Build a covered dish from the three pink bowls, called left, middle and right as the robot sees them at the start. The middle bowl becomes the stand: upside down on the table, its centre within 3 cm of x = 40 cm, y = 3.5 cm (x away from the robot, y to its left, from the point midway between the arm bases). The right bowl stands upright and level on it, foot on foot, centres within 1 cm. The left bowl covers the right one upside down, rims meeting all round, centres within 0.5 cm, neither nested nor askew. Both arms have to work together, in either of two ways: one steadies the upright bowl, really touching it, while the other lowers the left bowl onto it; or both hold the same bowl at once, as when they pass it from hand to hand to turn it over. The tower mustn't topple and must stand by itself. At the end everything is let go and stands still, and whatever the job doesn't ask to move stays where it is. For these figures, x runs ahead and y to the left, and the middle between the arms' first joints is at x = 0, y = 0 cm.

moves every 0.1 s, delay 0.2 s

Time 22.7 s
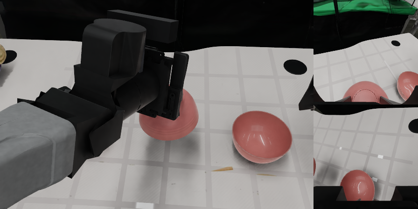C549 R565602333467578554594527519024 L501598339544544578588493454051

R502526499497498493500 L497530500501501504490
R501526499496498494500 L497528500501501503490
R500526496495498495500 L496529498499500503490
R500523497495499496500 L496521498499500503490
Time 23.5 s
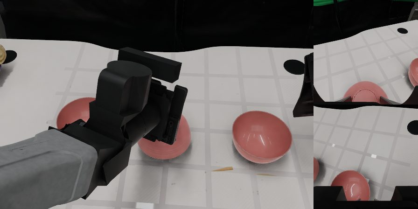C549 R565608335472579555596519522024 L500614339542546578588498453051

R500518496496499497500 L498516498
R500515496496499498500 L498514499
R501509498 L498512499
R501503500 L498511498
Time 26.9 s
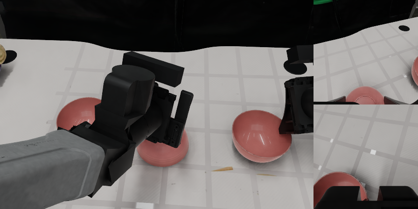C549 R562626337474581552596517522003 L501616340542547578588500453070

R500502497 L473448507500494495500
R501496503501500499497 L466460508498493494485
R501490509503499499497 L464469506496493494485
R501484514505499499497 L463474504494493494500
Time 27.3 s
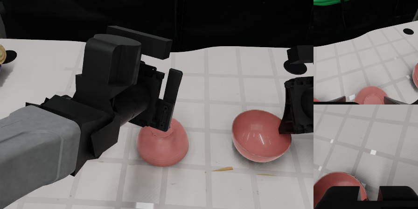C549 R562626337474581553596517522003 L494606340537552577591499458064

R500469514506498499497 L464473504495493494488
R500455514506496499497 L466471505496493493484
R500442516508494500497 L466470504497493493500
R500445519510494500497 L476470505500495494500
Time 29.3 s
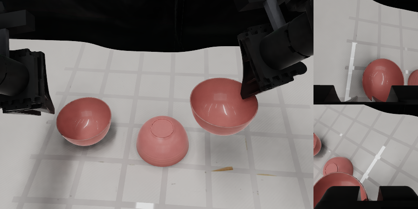C549 R536600340462582542587517547003 L443609338516582555599483497026

R467487509502496502497 L499508505
R466487510502496502497 L500507503
R462487512503495502497 L501507502
R465487508503496502497 L501508500
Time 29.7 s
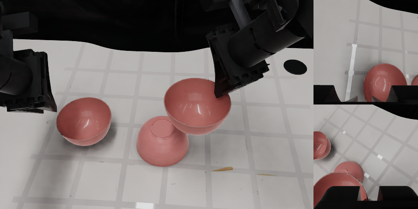C549 R524600341459583539584517552003 L443612342516581556599483497026

R475492509503497502497 L501507499
R483496511503499502497 L501505499
R488498512503500502497 L501503499
R488497512504500502497 L501502499
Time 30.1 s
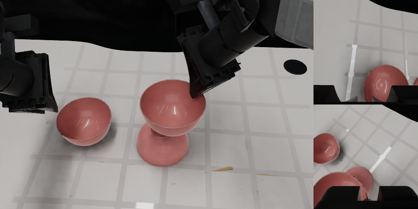C549 R514602341457583535581517556003 L443613342516581556599483497026

R488494511505499502497 L501502499
R490491510505499502497 L501502499
R492493509504499502497 L501502499
R494495509503500502497
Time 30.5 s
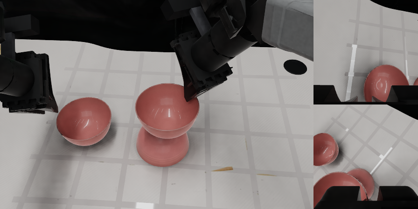C549 R512605342458583535581517556003 L443613342516581556599483497026

R495497510503500502497
R495498509503500502497
R495497507503500502497
R496496505
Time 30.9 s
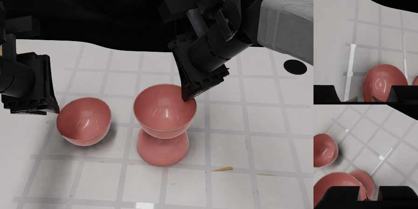C549 R511607344457583536581517557003 L443614342517581556598482496026

R497496503
R498496503
R498496503
R498496503
R497496503
R498496503
R498496502
R498496502
R498496502
R498496501
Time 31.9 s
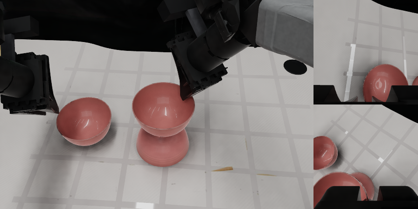C549 R510607345457582537581517557003 L443614342517581556598481497026

R498496501
R499496501
R499496501
R499497501
R499498501
hold
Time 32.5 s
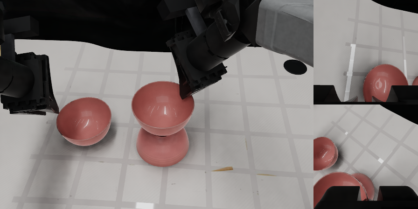C549 R510606345457582538581517557003 L443614342517581556598481497026

hold
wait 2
R500502500 L501509502
R500505500 L503518505
R499507499 L504529505
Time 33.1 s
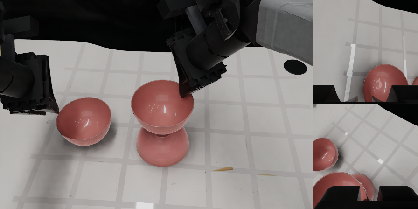C549 R510606345456582538580517557003 L443614342517581556598481497026

R500511497 L506535505
R501513495 L507529503
R502515493497500498497 L507522502
R503515492496500498497 L505511502
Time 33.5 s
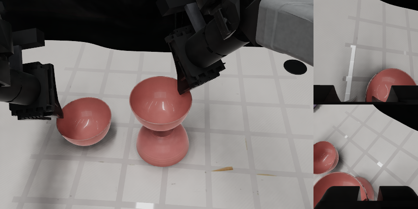C549 R509605347455580540580516558003 L443623345517581557598481497026

R503514492497500498497 L505506502
R504513493497500498497 L505503501500500501490
R504513492496500498497 L505501501500501501490
R504512493497500498497 L505501500499501501490
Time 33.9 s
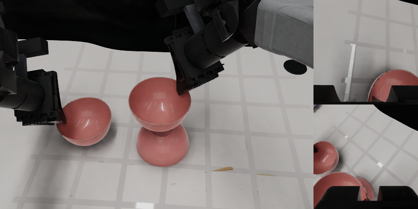C549 R509606347455580540580516558003 L443627345517581556598481498021

R503509494497500498497 L505501500499501501492
R503506496 L505500500499501501492
R501501499 L505500500
R501502499 L505500501
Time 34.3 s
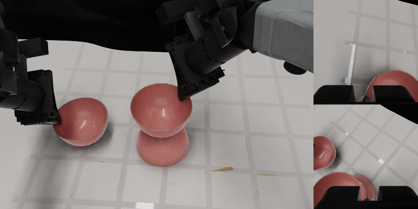C549 R509608346456581538580516557003 L443627345517581556598481499003

R501501499 L504500500
R501501499 L502491508503501501497
L501483515506501501497
L501468515506500499497
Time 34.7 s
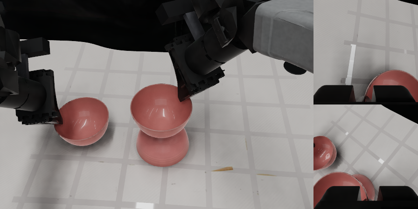C549 R509609345456581538580517557003 L443627345516581556598481498003

L499454515506499497497
L498447515506499496497
L499443509505498489497
L501441501503497483497
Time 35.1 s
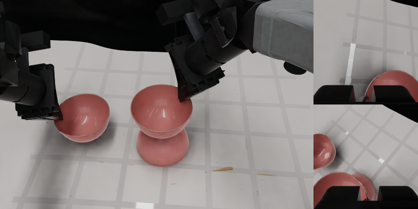C549 R510609345456582538580517557003 L444623346517582555598481498003

L500439496501495478497
L498437495502494476497
L500446502505496482497
R500501500 L502450501506497483497
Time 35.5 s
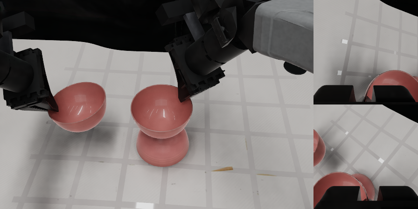C549 R510609345456582538580516557003 L445613343527583549594467505003

L503452498504497484497
R500502500 L501454497503497484497
R500502500 L498458501505497487497
R500503500 L498463502506497489497
